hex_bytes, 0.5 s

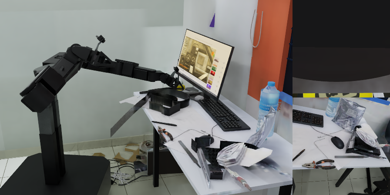R -155 363 1436, 93 35 -8, 4 -31 -95, 99. L 230 696 2141, 79 53 30, 35 1 -94, 92. Camera 725, 0 34 94, 100 0 0

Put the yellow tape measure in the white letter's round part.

8008008008008008000267EA7F280B8097ED805B35
